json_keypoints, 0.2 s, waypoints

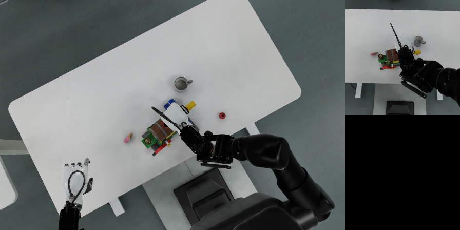R 437 5 167, -9 39 -92, 98 19 -1, 85, tips -69 108 186, -57 205 189, -65 125 143, -84 131 131, -103 137 120. L 417 345 255, 3 -38 -93, 92 -35 18, 53, tips 38 104 195, 40 187 209, 45 124 155, 66 127 146, 87 134 139. Camera 343 54 1395, 9 -5 -99, -48 -88 0
{"right": {"points": [447.4, -41.2, 276.6, 385.5, -4.7, 167.1, 488.0, 15.6, 165.9], "thumb": [-68.9, 108.4, 186.5], "index": [-56.7, 204.6, 189.0], "middle": [-65.3, 125.0, 142.6], "ring": [-83.9, 131.1, 130.7], "little": [-102.6, 137.3, 119.6]}, "left": {"points": [412.8, 390.7, 366.4, 450.1, 332.5, 261.9, 383.3, 358.1, 249.0], "thumb": [37.8, 103.5, 195.2], "index": [39.9, 186.9, 209.1], "middle": [45.5, 124.2, 154.5], "ring": [66.3, 127.2, 145.6], "little": [86.8, 133.9, 139.3]}}

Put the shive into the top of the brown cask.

{"right": {"points": [450.0, -45.4, 299.3, 386.9, -8.5, 189.7, 493.7, 12.5, 189.2], "thumb": [-68.9, 108.6, 186.5], "index": [-56.8, 204.4, 189.1]}, "left": {"points": [412.7, 390.4, 366.6, 452.3, 331.4, 262.4, 381.1, 358.7, 248.7], "thumb": [37.8, 104.2, 195.2]}}
